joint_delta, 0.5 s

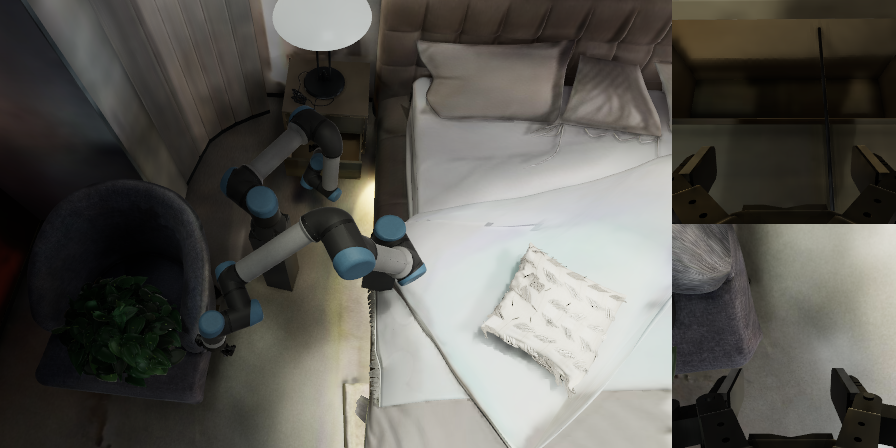R joints -52 -55 80 -125 -90 130, -563 248 666, -10 13 -99, -3 -99 -13, 55. L joints -207 -1 95 -231 -62 -204, 672 189 255, 79 12 -60, -16 99 -1, 85. Camera -804 -236 2303, 45 11 -89, 23 -97 0

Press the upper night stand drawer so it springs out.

R500500500500500500499 L556593243467498627501
